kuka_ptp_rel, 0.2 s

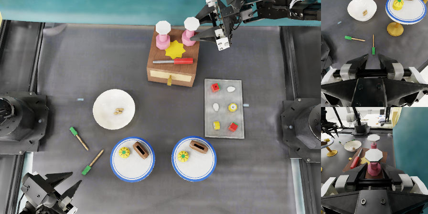R joints -56 16 27 90 60 -127, 260 -79 145, -18 92 -34, 98 18 -3, 38. L joints -67 11 36 41 75 -144, -170 253 52, 58 -43 -69, -59 -81 1, 29. Camera -173 1 787, 29 1 -96, 3 -100 -1

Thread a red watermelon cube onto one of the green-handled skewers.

R: PTP_REL {A1 -0.29, A2 -0.29, A3 0.23, A4 -0.11, A5 0.07, A6 0.07}
R: GRIP(38.5)
L: GRIP(30.0)
